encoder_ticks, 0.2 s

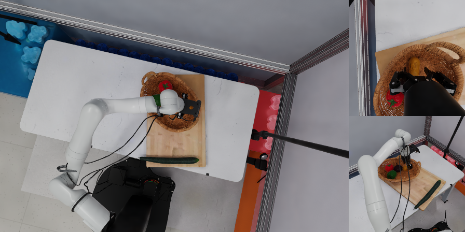R joints -151 -85 341 -56 -68 -81 -20, 687 -89 81, 20 -11 -97, -90 -41 -14, 78. Camera 505 -156 1343, 8 6 -99, 62 -79 0
335,1080,5924,1416,1279,1128,1820,78

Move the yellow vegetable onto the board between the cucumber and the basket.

320,1079,5918,1413,1271,1142,1823,78
